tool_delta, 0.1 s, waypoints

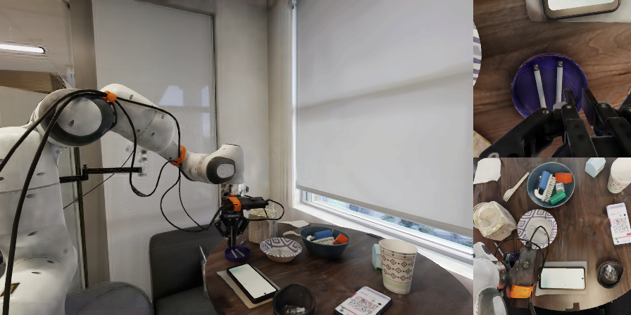R -23 356 794, -2 100 0, -94 -2 -35, 15. Camera 411, 0 7 100, 100 2 0

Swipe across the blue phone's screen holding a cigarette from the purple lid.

R498487503502501503499
